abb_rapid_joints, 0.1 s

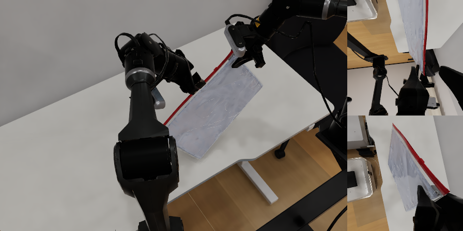R joints 28 81 -67 12 55 -57, 289 -112 356, 26 33 -91, 96 -22 19, 20. L joints -26 87 -78 -37 66 -100, 266 46 405, 2 -68 -74, 99 -7 8, 53. Camera -210 408 1064, 49 -31 -81, -54 -84 0
T_ROB_R: MoveAbsJ [28.5,81.2,-66.9,11.6,54.8,-56.7], vmax, fine, tool0;
T_ROB_R: g_MoveTo 20.4;
T_ROB_L: MoveAbsJ [-26.2,86.6,-77.6,-37.4,66.4,-99.7], vmax, fine, tool0;
T_ROB_L: g_MoveTo 52.6;

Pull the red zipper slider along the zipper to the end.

T_ROB_R: MoveAbsJ [32.1,78.6,-68.3,6.4,56.1,-55.5], vmax, fine, tool0;
T_ROB_R: g_MoveTo 0.0;
T_ROB_L: MoveAbsJ [-27.8,90.9,-82.5,-43.4,66.0,-106.0], vmax, fine, tool0;
T_ROB_L: g_MoveTo 52.0;
